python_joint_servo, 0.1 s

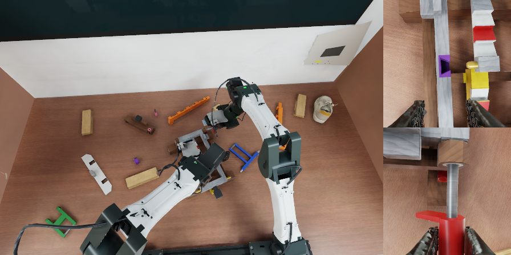R joints 10 143 130 -71 -25 -101, 489 -94 84, 2 42 -91, 93 33 17, 19. L joints -47 100 70 -44 -24 -61, 306 28 123, 47 9 -88, 29 -96 6, 36. Camera 57 43 865, 48 -3 -88, -7 -100 -1
right.servo_j([0.172, 2.495, 2.270, -1.247, -0.437, -1.756])
right.gripper.move(0.019)
left.servo_j([-0.814, 1.747, 1.220, -0.764, -0.415, -1.066])
left.gripper.move(0.036)

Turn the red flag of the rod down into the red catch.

right.servo_j([0.230, 2.455, 2.207, -1.208, -0.462, -1.698])
right.gripper.move(0.013)
